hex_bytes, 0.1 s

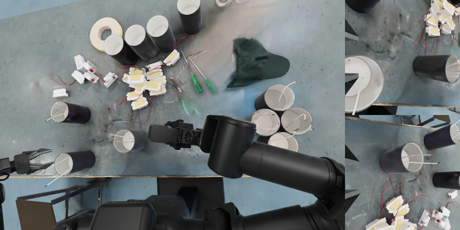R -158 643 5, -64 76 8, 12 0 99, 36. L -722 705 -104, 61 76 21, 32 1 -95, 47. Camera 909, -21 97 10, 98 21 0

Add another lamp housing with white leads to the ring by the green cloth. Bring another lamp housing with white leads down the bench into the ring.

8667A088881D7F37E5A9D800800800800800800913
